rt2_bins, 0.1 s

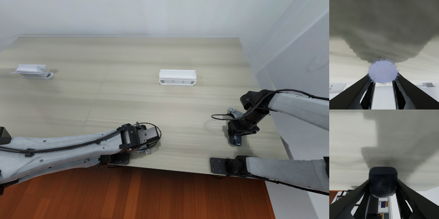R 160 -349 40, -36 -2 -93, 9 -100 -1, 51. L 146 182 29, 41 24 -88, -44 90 4, 36. Camera 56 4 564, 39 7 -92, 8 -100 -4

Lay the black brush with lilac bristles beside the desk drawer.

0 128 128 127 128 128 128 135 128 128 127 128 128 128 176
